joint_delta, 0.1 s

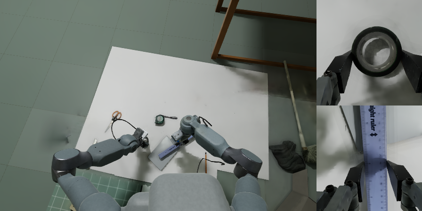R joints -24 70 -38 62 -35 -5 -68, 430 -86 47, -6 8 -100, 84 55 -1, 30. L joints 15 -50 70 -79 -77 25 -15, 443 146 42, 30 -22 -93, -57 -82 1, 58. Camera 47 59 1489, 41 0 -91, 0 -100 0

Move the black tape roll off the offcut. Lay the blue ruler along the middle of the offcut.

R505525470509496499499489 L498498504528509492522489
